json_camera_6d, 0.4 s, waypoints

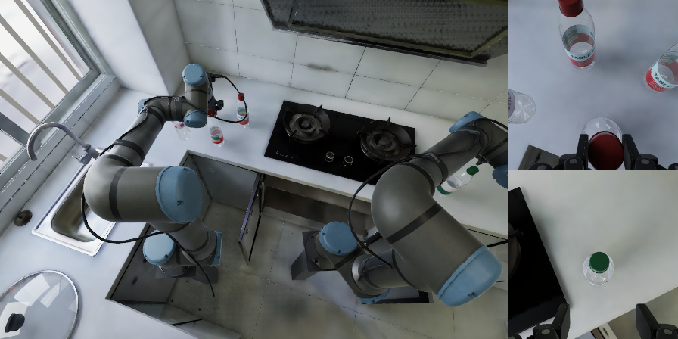R 810 -7 845, 27 21 94, 73 58 -34, 60. L -193 -260 1093, 1 13 99, 100 -4 0, 32. Camera 1075, -2 -49 -87
{"right": {"position": [0.810, -0.007, 0.845], "rotation": [0.622, -0.783, -0.003, 0.734, 0.585, -0.344], "gripper": 0.060}, "left": {"position": [-0.193, -0.260, 1.093], "rotation": [-0.036, -0.991, 0.126, 0.999, -0.037, -0.002], "gripper": 0.032}}

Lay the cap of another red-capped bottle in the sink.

{"right": {"position": [0.811, -0.006, 0.845], "rotation": [0.623, -0.782, -0.006, 0.734, 0.588, -0.340], "gripper": 0.060}, "left": {"position": [-0.214, -0.261, 1.071], "rotation": [-0.037, -0.992, 0.119, 0.999, -0.037, 0.002], "gripper": 0.000}}
